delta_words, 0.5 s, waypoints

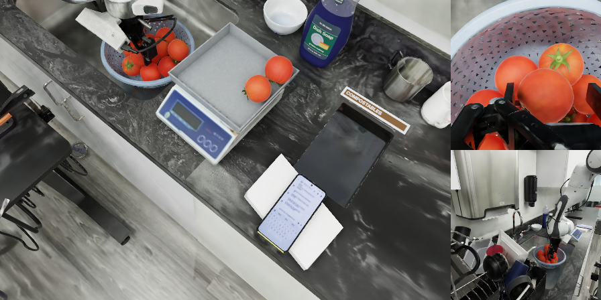R -204 730 619, -2 100 0, -78 -1 62, 78. Camera 672, 5 91 41, 100 -6 0

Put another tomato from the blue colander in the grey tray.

R right 7 down 15 away 2 tipright 1
